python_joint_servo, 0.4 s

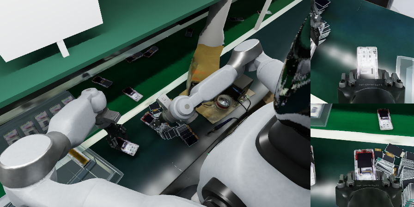R joints 0 53 -71 116 119 -5 73, 434 -67 76, 49 5 -87, 11 -99 0, 58. L joints -17 -58 84 -75 -13 -25 70, 439 119 62, -31 -15 -94, -42 91 0, 57. Camera 41 274 901, 46 -41 -79, -66 -75 0
right.servo_j([-0.006, 0.931, -1.245, 2.028, 2.074, -0.092, 1.270])
right.gripper.move(0.058)
left.servo_j([-0.302, -1.013, 1.463, -1.305, -0.230, -0.440, 1.224])
left.gripper.move(0.057)

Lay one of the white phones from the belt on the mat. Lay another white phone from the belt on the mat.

right.servo_j([-0.103, 1.097, -1.247, 2.013, 2.029, 0.111, 1.452])
right.gripper.move(0.048)
left.servo_j([-0.312, -1.010, 1.507, -1.397, -0.131, -0.566, 1.197])
left.gripper.move(0.046)
